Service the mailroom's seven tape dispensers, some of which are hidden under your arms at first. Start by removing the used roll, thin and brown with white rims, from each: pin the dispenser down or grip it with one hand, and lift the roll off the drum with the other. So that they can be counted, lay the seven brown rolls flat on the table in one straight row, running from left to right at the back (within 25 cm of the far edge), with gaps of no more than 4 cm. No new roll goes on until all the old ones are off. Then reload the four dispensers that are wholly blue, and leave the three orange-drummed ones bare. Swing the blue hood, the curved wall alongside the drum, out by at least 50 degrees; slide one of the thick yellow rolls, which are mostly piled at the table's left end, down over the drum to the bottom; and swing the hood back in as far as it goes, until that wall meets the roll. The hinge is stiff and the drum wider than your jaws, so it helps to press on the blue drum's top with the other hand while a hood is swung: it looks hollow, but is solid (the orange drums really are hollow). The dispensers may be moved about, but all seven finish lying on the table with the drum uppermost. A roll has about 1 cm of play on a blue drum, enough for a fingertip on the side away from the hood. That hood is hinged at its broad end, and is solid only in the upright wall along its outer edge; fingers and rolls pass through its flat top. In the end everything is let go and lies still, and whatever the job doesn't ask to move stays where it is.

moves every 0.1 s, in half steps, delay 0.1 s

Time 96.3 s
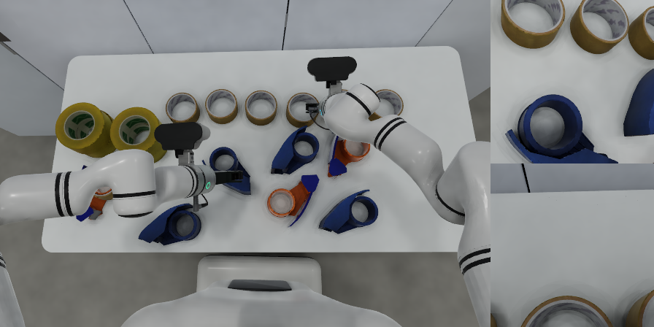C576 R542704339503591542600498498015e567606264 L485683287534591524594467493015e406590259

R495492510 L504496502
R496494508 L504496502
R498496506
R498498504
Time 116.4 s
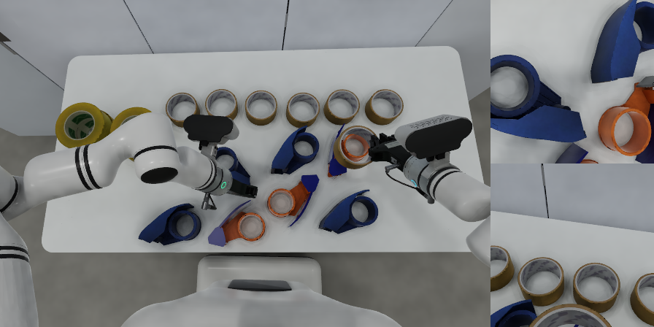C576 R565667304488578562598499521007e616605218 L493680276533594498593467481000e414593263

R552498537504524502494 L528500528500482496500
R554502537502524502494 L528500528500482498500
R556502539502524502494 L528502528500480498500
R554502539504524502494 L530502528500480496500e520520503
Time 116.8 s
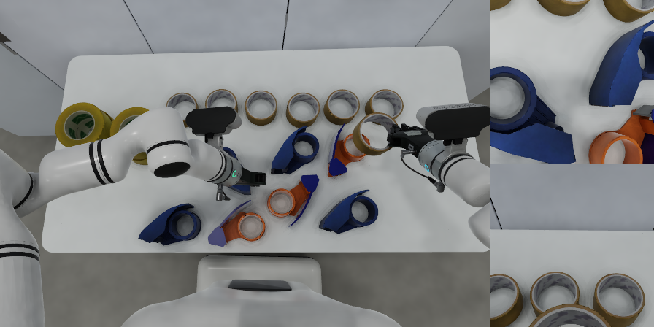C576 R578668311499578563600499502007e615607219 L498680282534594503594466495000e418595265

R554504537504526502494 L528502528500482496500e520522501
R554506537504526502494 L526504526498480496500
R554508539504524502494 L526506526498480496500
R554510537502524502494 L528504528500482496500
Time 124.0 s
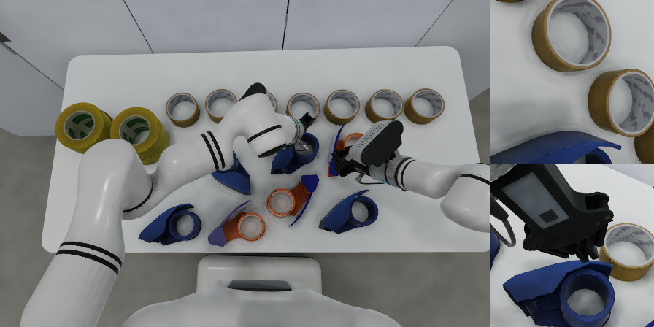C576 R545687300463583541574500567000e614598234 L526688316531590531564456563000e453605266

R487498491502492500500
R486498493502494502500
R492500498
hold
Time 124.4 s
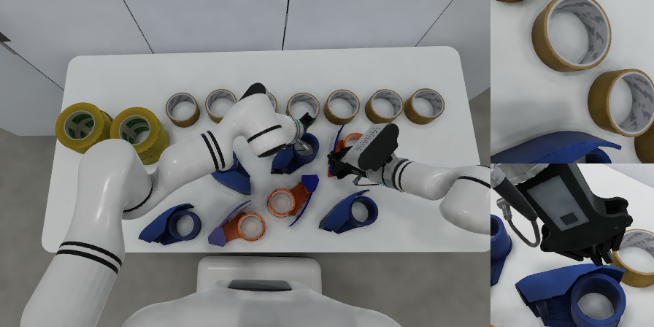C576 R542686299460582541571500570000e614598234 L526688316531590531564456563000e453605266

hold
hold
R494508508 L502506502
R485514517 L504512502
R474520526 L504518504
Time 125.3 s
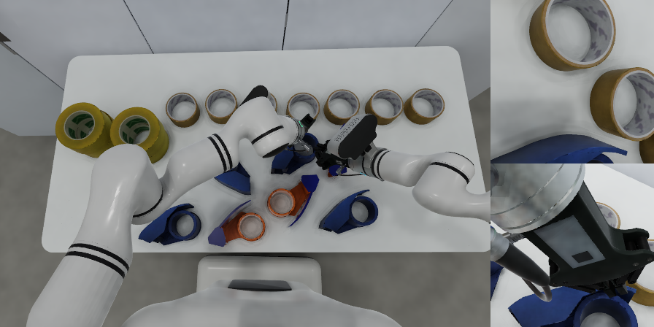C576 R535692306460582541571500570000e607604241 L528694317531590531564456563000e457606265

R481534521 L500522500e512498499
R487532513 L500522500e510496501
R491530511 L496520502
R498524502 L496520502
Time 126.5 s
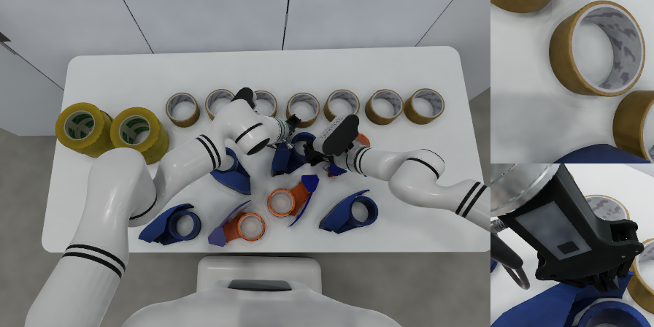C576 R531701310459581541571500570000e601610244 L519701320532590531563456563000e452608264

R506506496 L446500497
R504506496 L448502491
R504506496 L449502485
R504506496 L453504481
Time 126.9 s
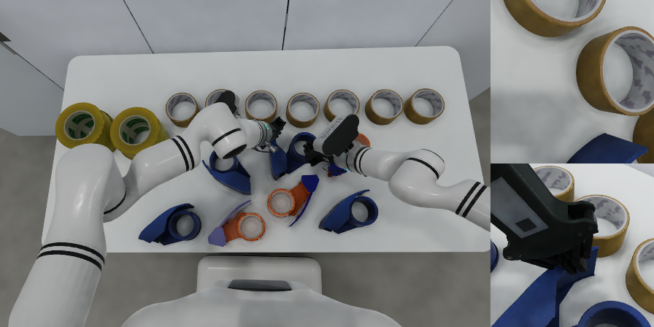C576 R531701310459581541571500570000e601610244 L510701319532589531563455563000e442607265

R504506496 L459504481
R506486494 L477490489
R508466493 L492476496
R506442496 L498452498
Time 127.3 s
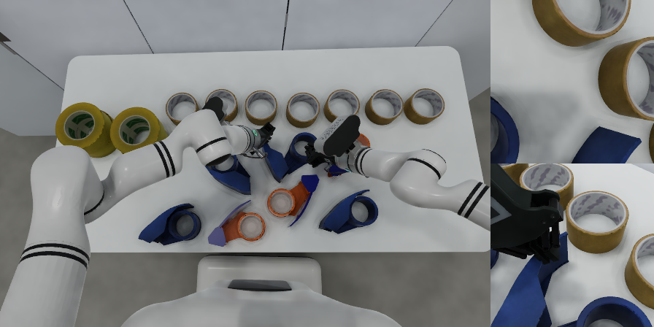C576 R532701309460583540571500570000e602609244 L505700315531590531563456564000e435607265

R498426500 L492434498
R494450502 L492456502
R490476503 L494486504
R490490503 L496500500
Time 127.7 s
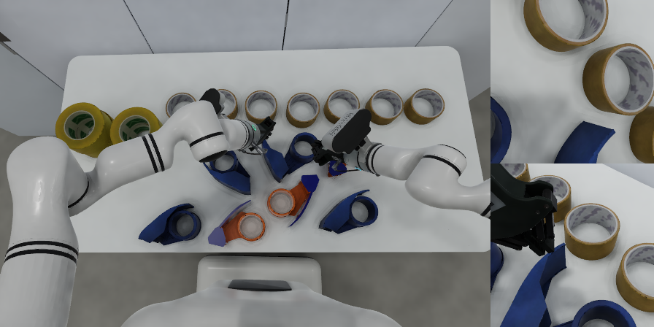C576 R534692308461583540571500570000e606604243 L505691315532590531563456563000e432602267

R490490505 L496500500
R490490505 L496502500
R492490506
R492492502
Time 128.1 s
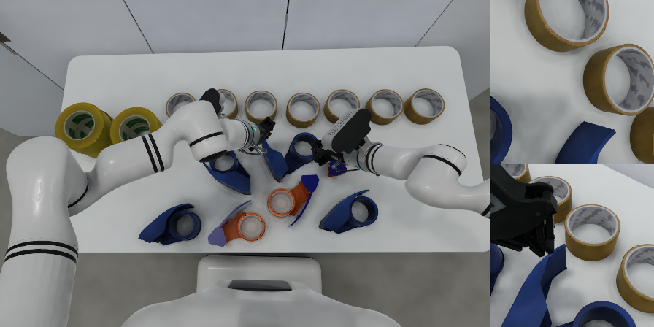C576 R534692308461583540571500570000e606604243 L504691315531590531563456563000e432602267

R494494502e500508494
R498498502
hold
hold
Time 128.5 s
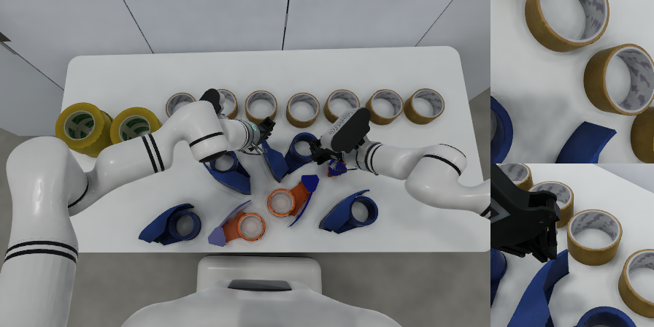C576 R533691308460582541571500570000e606604243 L504691315531590531564456563000e431602267

hold
L480498499502508504540
L462496498506516508540
L444492501509522511537
L438490498511528513518
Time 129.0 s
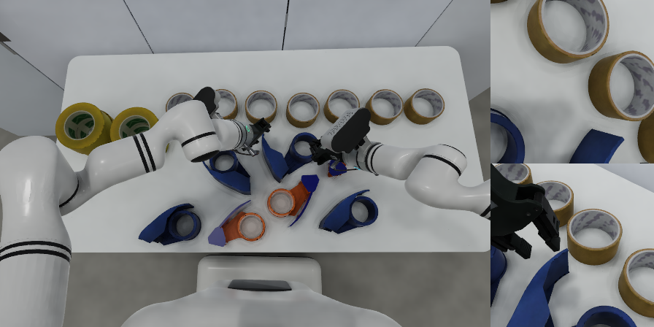C576 R533691308460582541571500570000e606605243 L499691314530590531570457557035e428600266

L430490500511530513506
L430490498509530513500
L426490499509528513500
L428488500511530513500e447482477
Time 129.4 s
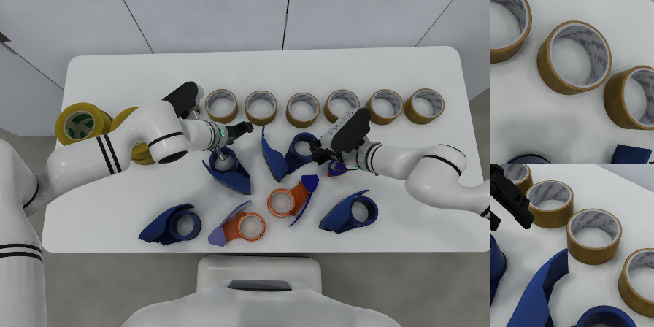C576 R533691308460582541571500570000e606605243 L485689314528591531585461535046e417595264

L428490498511530515500e449484475
L430490496511528513500
L430490498511528513500
L426490497509528513500
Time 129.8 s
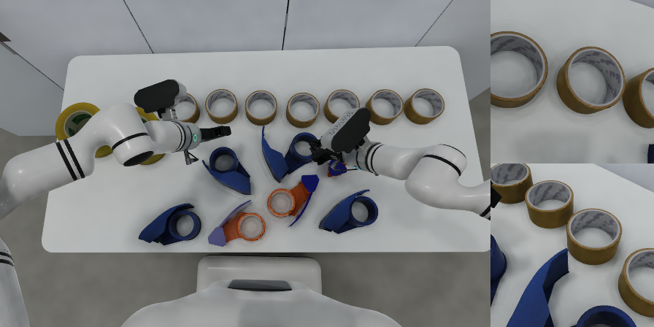C576 R533691308460582541571500570000e606605243 L471687314526591533594469511046e407591259

L428490498509528513500
L428490500511528513500
L428490498511530515500
L428490498511528515500
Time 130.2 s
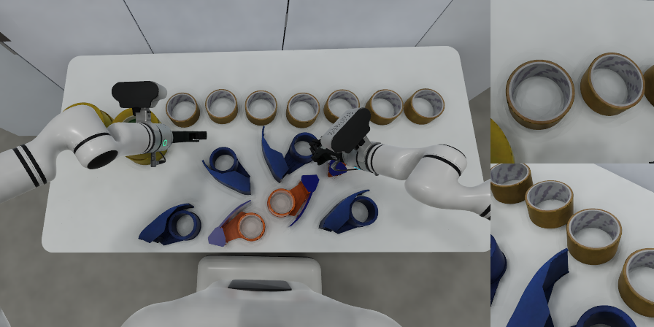C576 R533691308460582541571500570000e606605243 L456685313525591534597479487046e399585254

L428490498511528513500e466482462
L432490496509526511500e468488462
L456492499506512506500
L464494504506510506500
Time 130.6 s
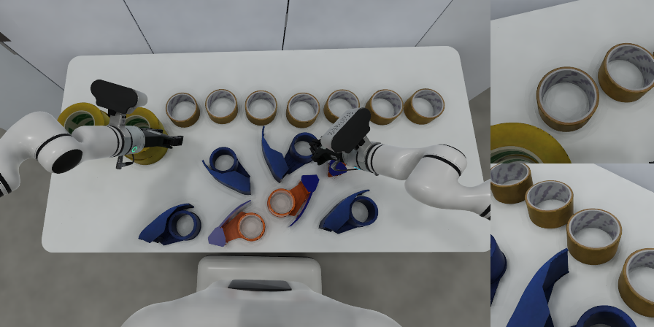C576 R533691308460582541571500570000e606605243 L443684312523591535594489466046e393581247

L470492502508518506500
L464494502506512504500
L470494502504508504500
L482496503504504502500
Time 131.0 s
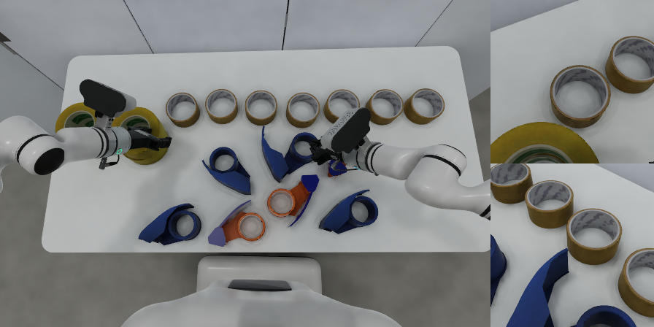C576 R533691308460582541571500570000e606605243 L436683312523590536590495457046e391579244

L488494503504506502500
L488496503502508502500
L486496503502506502500
L484496503504504502500
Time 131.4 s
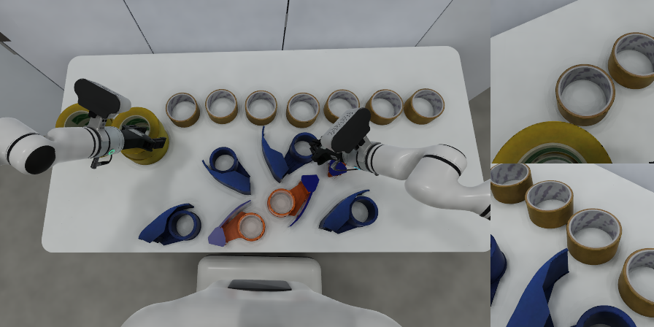C576 R533691308460582541571500570000e606605243 L433682312523590537588497452046e390579243

L486496501504506502500
L488496501504506502500
L492496504
L498496504
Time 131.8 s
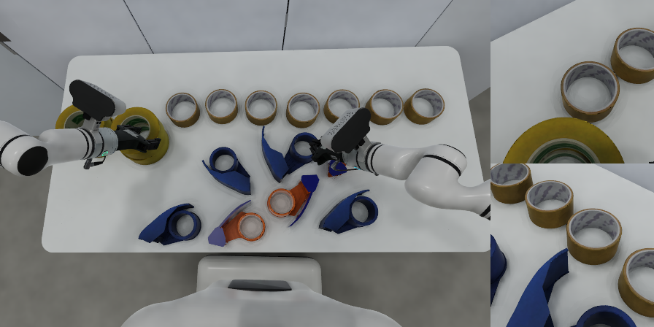C576 R533691308460582541571500570000e606605243 L431682312522590537586500449046e389579241

L502496504
L502498502
L502498502
L502498502
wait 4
L502510500
L502522500
L500530498
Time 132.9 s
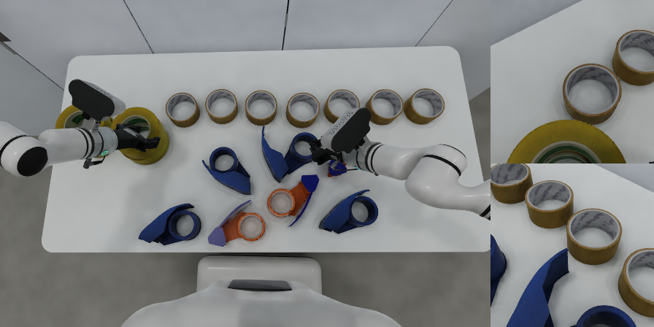C576 R533691308460582541571500570000e606605243 L431683312522590538586501448046e389579241

L498528496
L500518498
L500516498
L500516500
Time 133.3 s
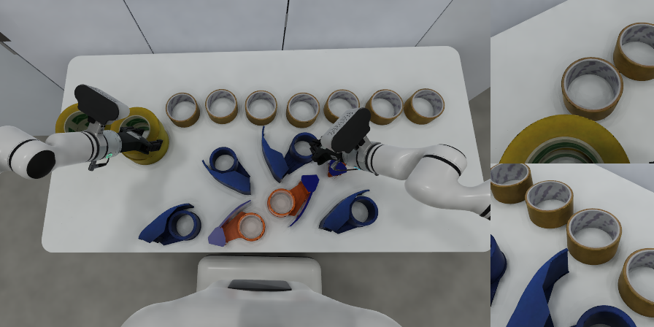C576 R533691308460582541571500570000e606605243 L431687312523590538586500449046e389582242

L498516498
L498516498
L498518498
L500514496
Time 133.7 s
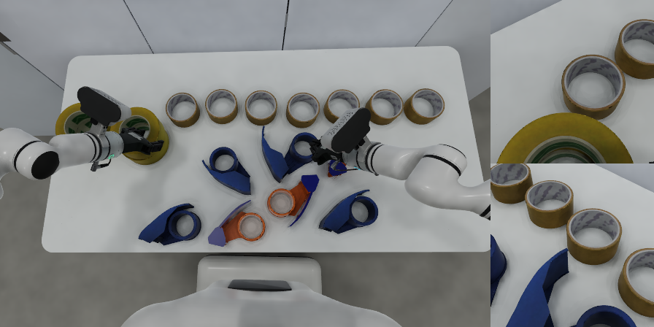C576 R533691308460582541571500570000e606605243 L431689312523590538586500449046e390584242

L500508498498500500460
L500506498498500500460
L500504498498500500466
L500502500500500500473
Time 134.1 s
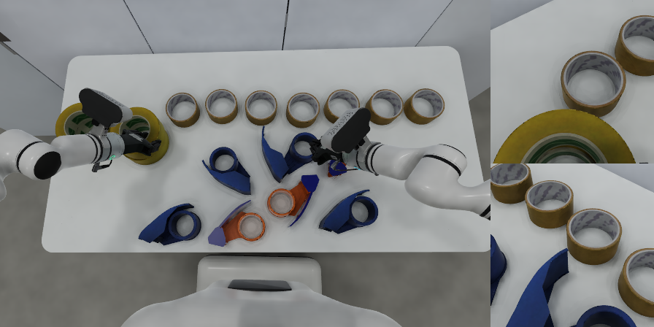C576 R533691308460582541571500570000e606605243 L431690312523590538586500448028e390585242

L500502500500500500473
L500502498500500500473
hold
L500480498
L500456498
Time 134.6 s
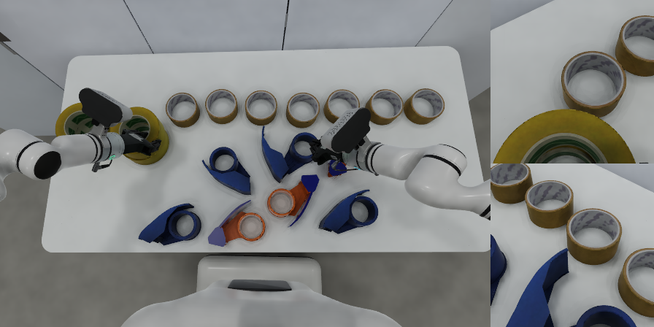C576 R533691308460582541571500570000e606605243 L431690312523590537586500449028e390584242

L516436505502504500490
L533428510504508500490
L528452506502508500490
L536470504502506500490
